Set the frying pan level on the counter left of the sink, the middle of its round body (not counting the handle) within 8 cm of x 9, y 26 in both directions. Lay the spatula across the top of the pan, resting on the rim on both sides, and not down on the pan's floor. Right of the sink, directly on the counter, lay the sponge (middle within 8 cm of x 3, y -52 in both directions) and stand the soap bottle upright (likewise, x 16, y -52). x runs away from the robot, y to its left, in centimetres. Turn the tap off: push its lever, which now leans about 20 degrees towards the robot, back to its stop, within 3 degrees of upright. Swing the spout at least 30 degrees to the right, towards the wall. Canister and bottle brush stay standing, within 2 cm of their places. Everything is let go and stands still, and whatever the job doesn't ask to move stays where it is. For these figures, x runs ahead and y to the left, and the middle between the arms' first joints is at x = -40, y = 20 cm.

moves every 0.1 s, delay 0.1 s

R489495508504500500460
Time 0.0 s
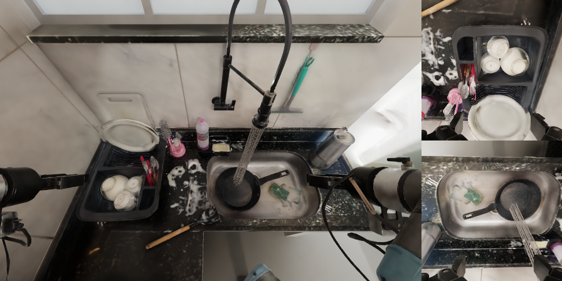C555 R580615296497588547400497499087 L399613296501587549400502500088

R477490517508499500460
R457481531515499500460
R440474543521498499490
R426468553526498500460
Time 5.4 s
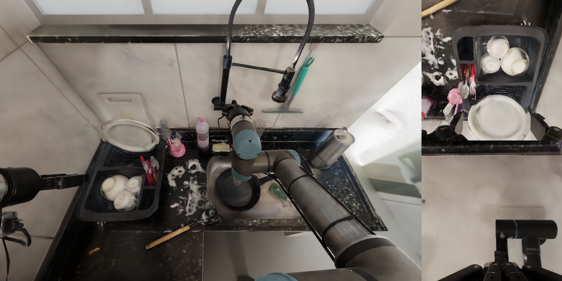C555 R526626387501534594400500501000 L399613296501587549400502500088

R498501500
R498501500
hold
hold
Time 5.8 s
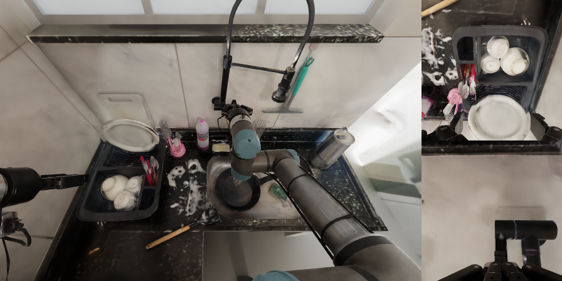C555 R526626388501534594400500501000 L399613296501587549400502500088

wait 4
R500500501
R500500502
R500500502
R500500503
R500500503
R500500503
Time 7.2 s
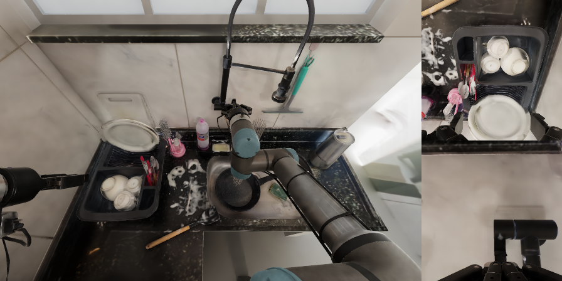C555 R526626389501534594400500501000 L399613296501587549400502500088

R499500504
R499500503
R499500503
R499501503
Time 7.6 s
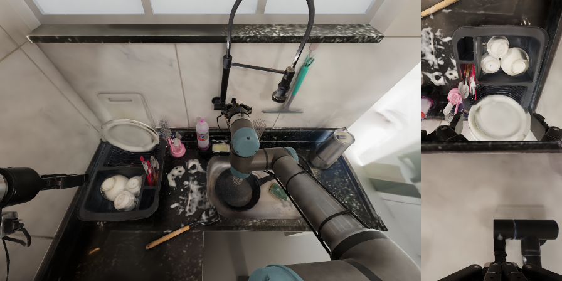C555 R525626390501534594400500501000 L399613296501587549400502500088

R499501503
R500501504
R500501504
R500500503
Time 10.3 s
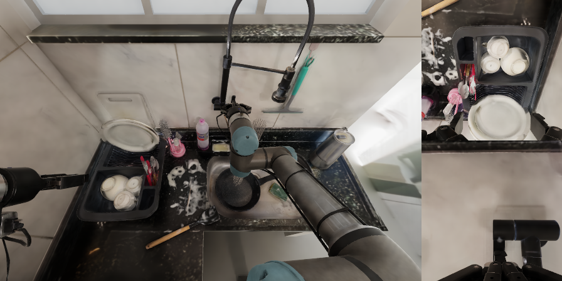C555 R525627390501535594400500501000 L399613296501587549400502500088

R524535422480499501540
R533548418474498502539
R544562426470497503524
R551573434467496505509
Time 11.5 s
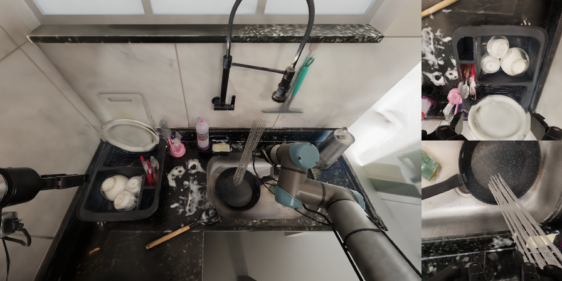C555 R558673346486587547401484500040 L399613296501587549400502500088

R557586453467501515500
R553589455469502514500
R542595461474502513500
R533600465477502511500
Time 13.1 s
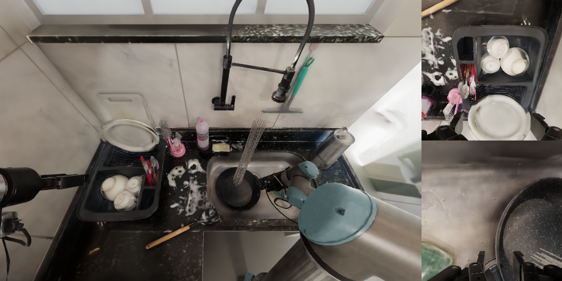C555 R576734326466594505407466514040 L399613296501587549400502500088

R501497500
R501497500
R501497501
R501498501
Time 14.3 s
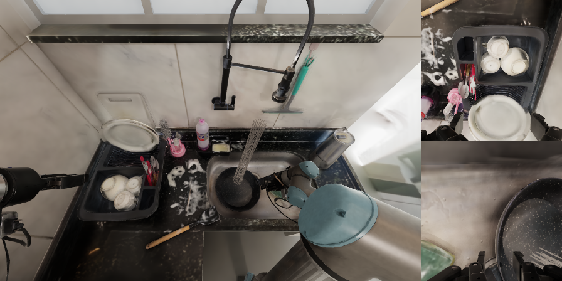C555 R576733326466594505407466514040 L399613296501587549400502500088

R487538500
R482547500
R482545500
R484540499
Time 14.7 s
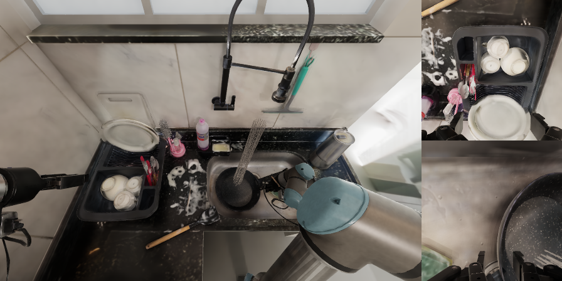C555 R574742327466594505407466514040 L399613296501587549400502500088

R487532499
R489526499
R492518499
R494512498
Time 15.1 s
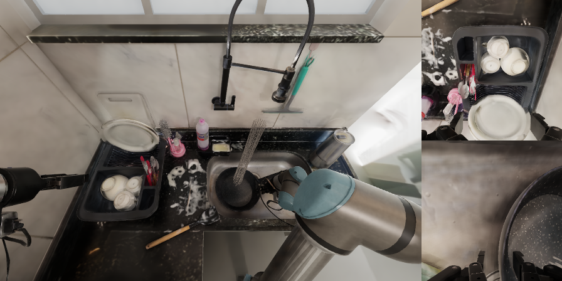C555 R572749327466594505407466514040 L399613296501587549400502500088

R496507498500500500460
R497503498500500500460
R497502498500500501460
R497501498
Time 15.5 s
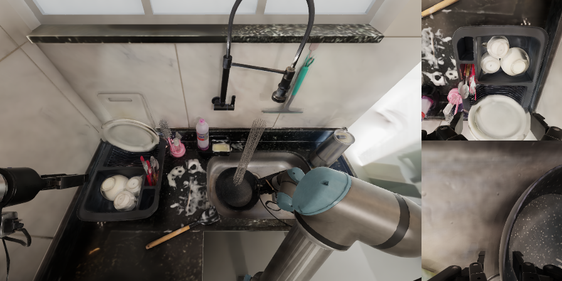C555 R571751327467594505407466514024 L399613296501587549400502500088

R497501498499500501476
R499501499499500500491
R499501499499500500493
R499501499499500500493
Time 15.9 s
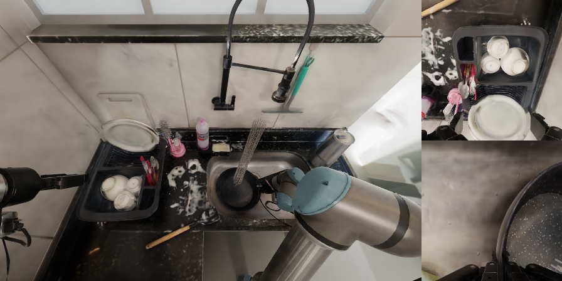C555 R570751327466594505407465514007 L399613296501587549400502500088

R499490498500500501493
R500480498
R500466497500500503493
R501454499501500504493
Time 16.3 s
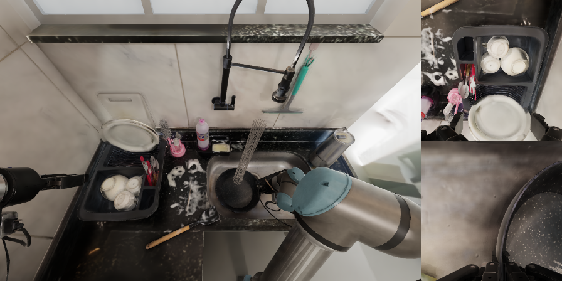C555 R570748326465594505407465514006 L399613296501587549400502500088

R501453499501500504493
R501455499501500504493
R501467499
R501477500
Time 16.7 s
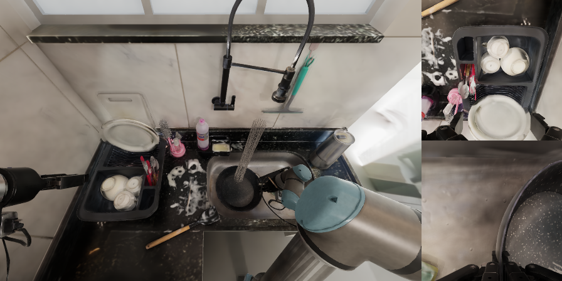C555 R570738326462592505409462514006 L399613296501587549400502500088

R501486501
R501492501
R501495501
R501497502
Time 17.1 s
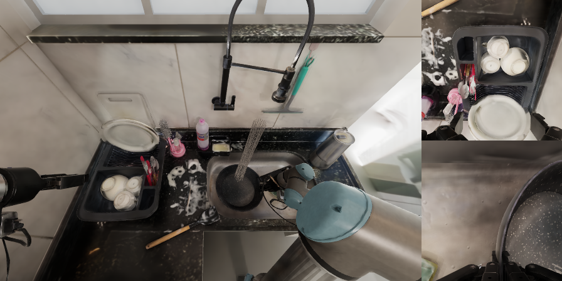C555 R570735325461592505409461513006 L399613296501587549400502500088

R501497502
R501498501
hold
hold
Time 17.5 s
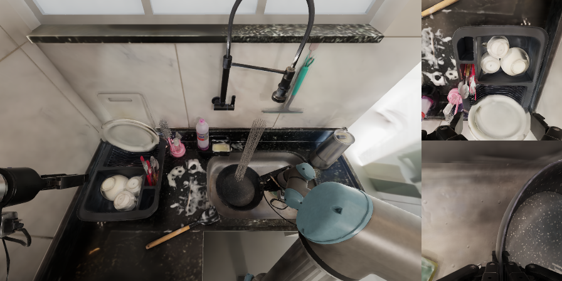C555 R570734326461592506409461513006 L399613296501587549400502500088

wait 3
R500489500
R500477500
R500457500
R499441499
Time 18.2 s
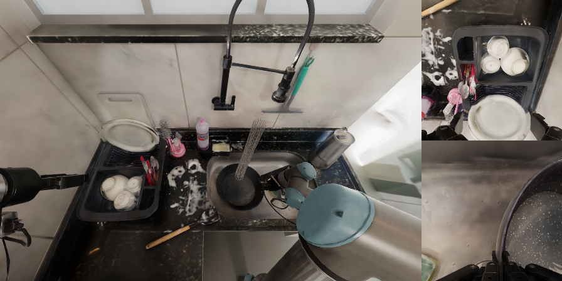C555 R570731326461592506409461513006 L399613296501587549400502500088

R497426499
R495416498
R478418496500502500493
R460423494
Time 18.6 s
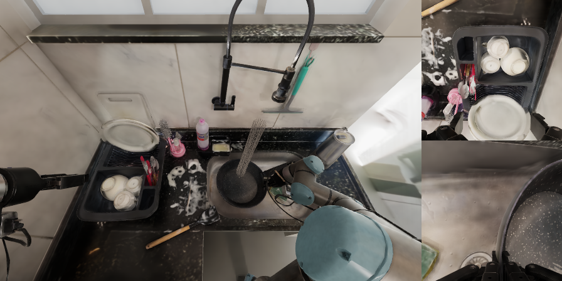C555 R570716326461592506409461514006 L399613296501587549400502500088

R437443492500504500493
R420461491500505500493
R408478490500506500493
R400490488499507500493
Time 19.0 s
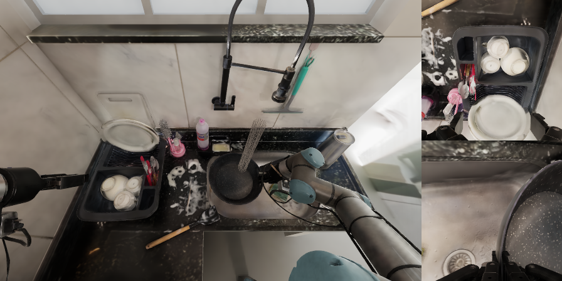C555 R555700325462592507409461517006 L399613296501587549400502500088

R397496488500507500493
R395499488500507500493
R398500488500507501493
R401501488500507501493
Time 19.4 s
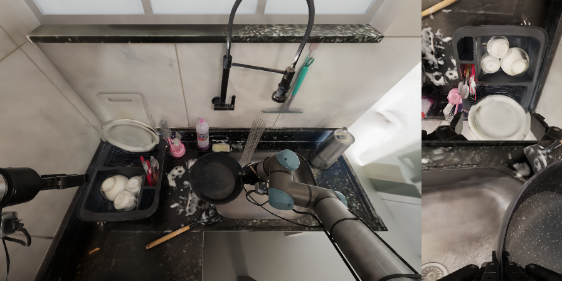C555 R530699323463592510410461522006 L399613296501587549400502500088

R416509489500506501493
R430517490499505500493
R452525493499503500493
R470531495
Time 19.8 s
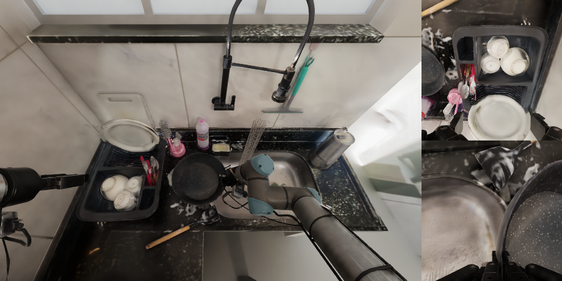C555 R511701321462592511412461526006 L399613296501587549400502500088

R483531496
R492528497
R496521498
R498514498
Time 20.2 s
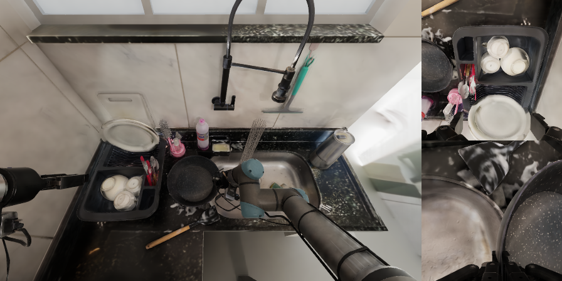C555 R507707321462592511412461527006 L399613296501587549400502500088

R499509498
R499505498
R499503498
R499502498
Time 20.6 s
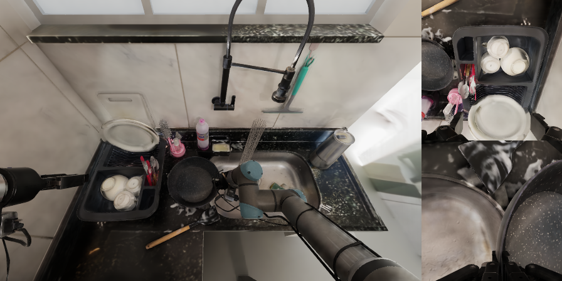C555 R507709320463592511412461527006 L399613296501587549400502500088

hold
hold
hold
hold
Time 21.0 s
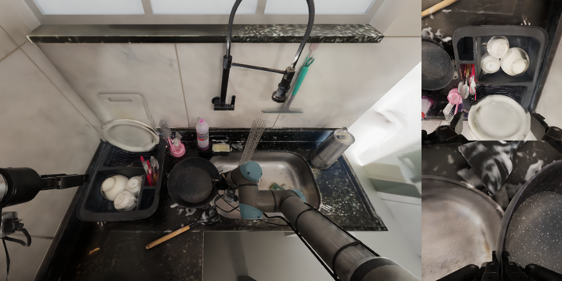C555 R506710320463592511412461527006 L399613296501587549400502500088

hold
R500499501500500500539
R500499501500500500539
R500499501500500500539
R500499501500500500539
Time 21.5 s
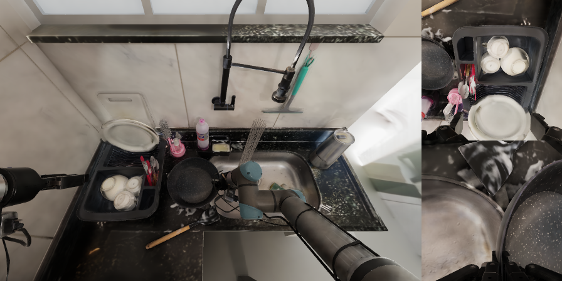C555 R506710320463592511412461527013 L399613296501587549400502500088

R505487499500500500526
R510475497500500500510
R516455491500502499500
R520438487500504498500
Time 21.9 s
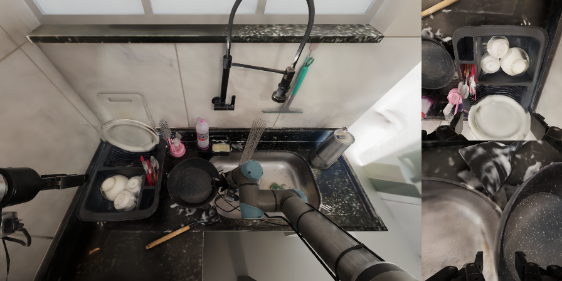C555 R507706319463592511412461527046 L399613296501587549400502500088

R500443471498515494500
R480452456496525489500
R457470444493534486500
R442485435491539484500
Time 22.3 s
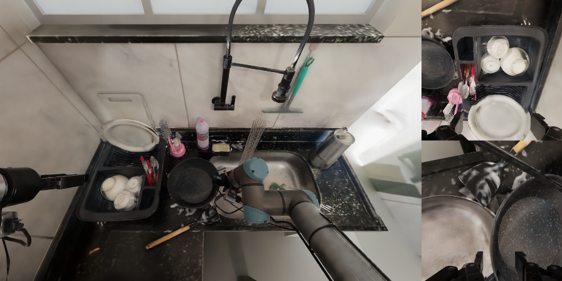C555 R508693314468594513414465537045 L399613296501587549400502500088

R433494431489543484500
R429499429488544484500
R426500429487544485500
R424503428486544486500
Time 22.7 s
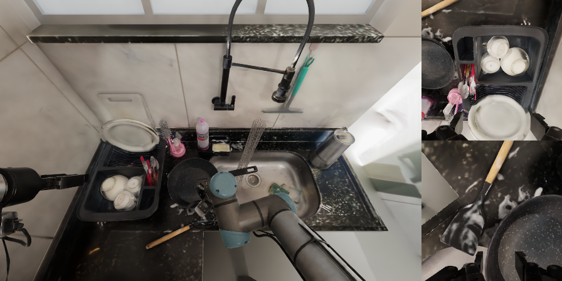C555 R490691296487599511431483571045 L399613296501587549400502500088

R428510430487538489500
R432517432489531491500
R445521443492521494500
R456524453495513496500
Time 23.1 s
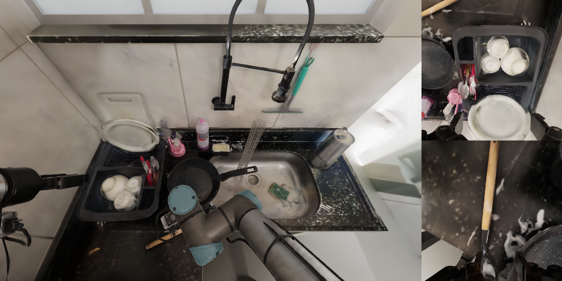C555 R472693280498600502455497589045 L399613296501587549400502500088

R471519468497507497500
R483513480498504498500
R491508490
R496505495
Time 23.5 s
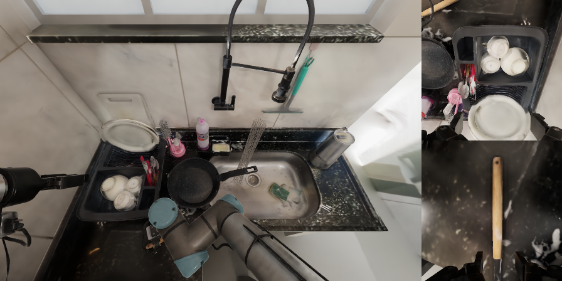C555 R466697273500600500460500592045 L399613296501587549400502500088

R499503498
R500502499
hold
hold
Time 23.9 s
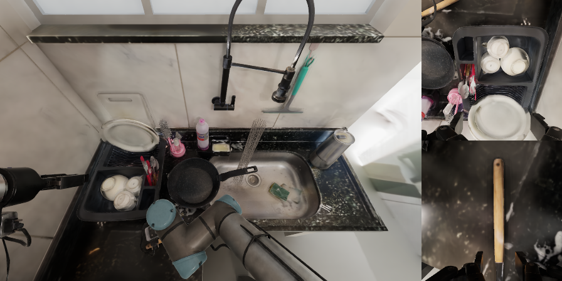C555 R465698272501600499461501592045 L399613296501587549400502500088

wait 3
R500512501
R499524502
R499538503
R499548503
R499546502
R500541502
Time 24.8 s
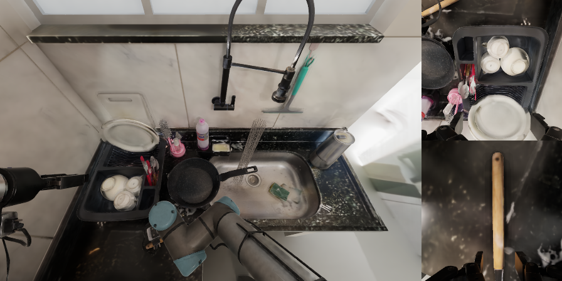C555 R464705273500600500461501592045 L399613296501587549400502500088

R500533501
R501527501
R501519500
R501512500
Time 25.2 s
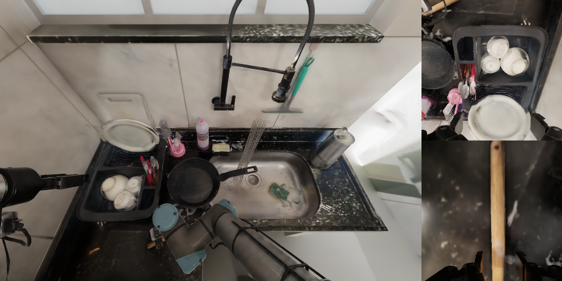C555 R464714273500600500461501592045 L399613296501587549400502500088

R501507500500500500460
R501503500500500500460
R501501500500500500460
hold
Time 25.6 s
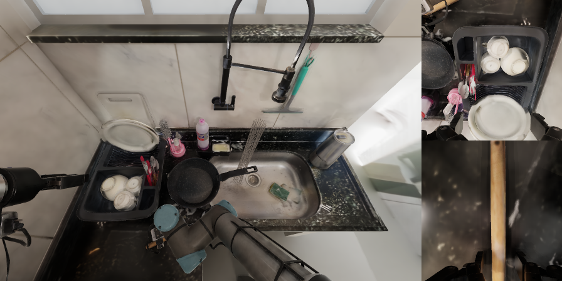C555 R464716273500600500461501592037 L399613296501587549400502500088

R501501500500500500470
R500500500500500500481
R500487500500500500481
R500474499500500500481
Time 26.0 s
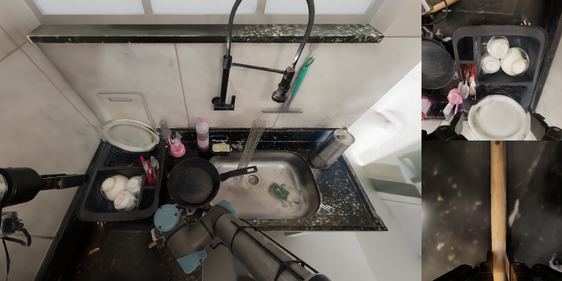C555 R464716273500600500461500592019 L399613296501587549400502500088

R500455499
R499439501
R499438501
R499441501
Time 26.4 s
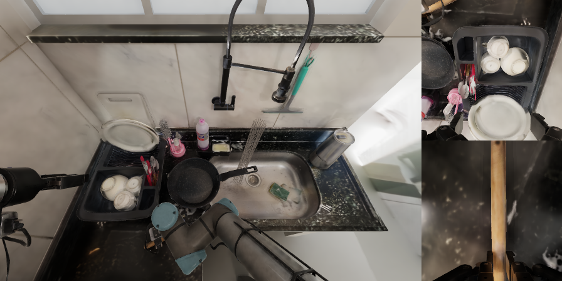C555 R465706273501600499461501592019 L399613296501587549400502500088

R500457500
R500471500
R500483500
R499491501
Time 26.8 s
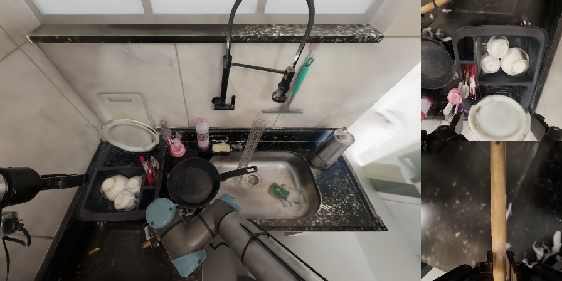C555 R465697273501600499461501592019 L399613296501587549400502500088

R499494501
R499496501
R499497501
hold
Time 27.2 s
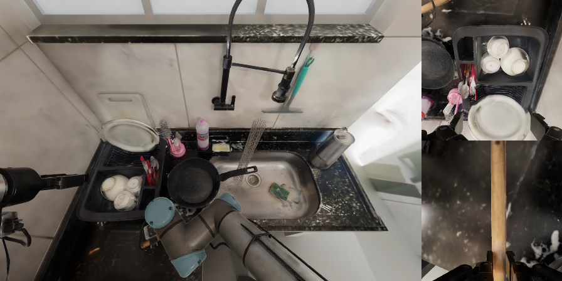C555 R465695273500600500461501592019 L399613296501587549400502500088

hold
hold
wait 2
R506498512500495501490
R512495525500491501490
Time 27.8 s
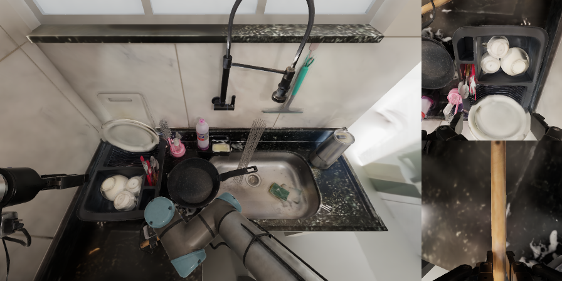C555 R464695273500600500460500592019 L399613296501587549400502500088

R521492549499484501490
R527489569499479502490
R528491587499478502490
R527493599498478502490
